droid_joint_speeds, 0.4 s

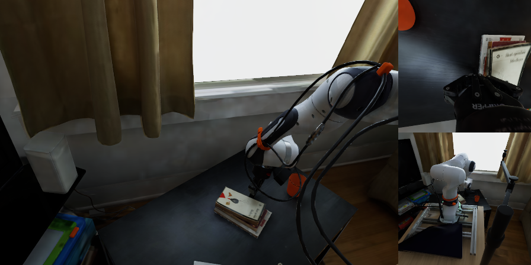R joints -16 80 9 -81 3 152 -49, 576 -51 18, -12 20 -97, -51 83 23, 0. Camera 26 452 863, 73 -32 -60, -36 -93 6

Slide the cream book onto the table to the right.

[0.04, -0.05, 0.01, -0.14, 0.01, 0.10, 0.04, 1.00]
